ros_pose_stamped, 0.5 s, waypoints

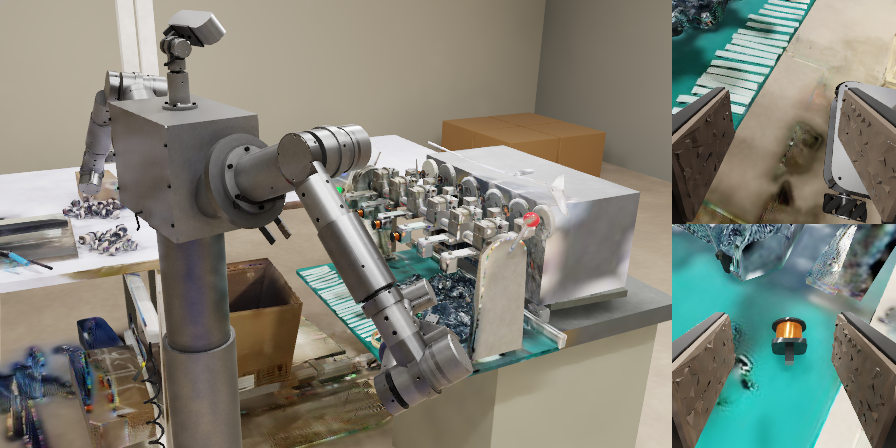R 405 -278 63, 72 26 -64, 34 -94 0, 46. L 341 291 169, 16 -75 -64, -98 -21 0, 50. Camera -563 -1214 843, 55 76 -34, 81 -59 0
right_pose: {position: {x: 0.4052, y: -0.2784, z: 0.0629}, orientation: {x: -0.893, y: -0.154, z: -0.417, w: 0.074}}
right_gripper: {position: 0.0464}
left_pose: {position: {x: 0.3407, y: 0.2907, z: 0.1690}, orientation: {x: 0.705, y: -0.568, z: 0.330, w: 0.267}}
left_gripper: {position: 0.0500}

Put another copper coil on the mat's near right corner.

right_pose: {position: {x: 0.4481, y: -0.1299, z: 0.1621}, orientation: {x: -0.879, y: 0.053, z: -0.437, w: 0.183}}
right_gripper: {position: 0.0452}
left_pose: {position: {x: 0.3419, y: 0.2925, z: 0.1686}, orientation: {x: 0.706, y: -0.567, z: 0.330, w: 0.267}}
left_gripper: {position: 0.0502}
